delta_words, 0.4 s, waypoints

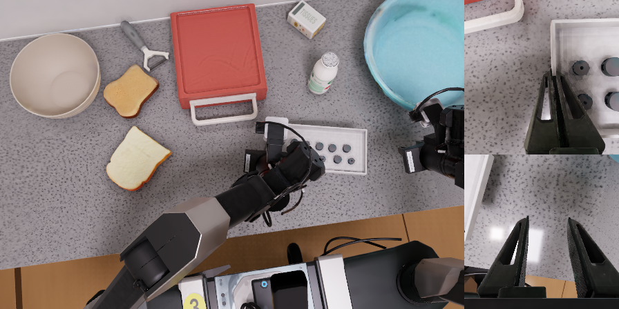R 360 859 208, -12 91 40, 96 0 30, 33. L 80 901 218, 5 76 64, 100 -1 -8, 3. Camera 987, 0 98 22, 100 0 0

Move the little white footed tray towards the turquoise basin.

R right 0 tipaway 0 close 1 L right 56 down 9 away 8 cw 1 close 3
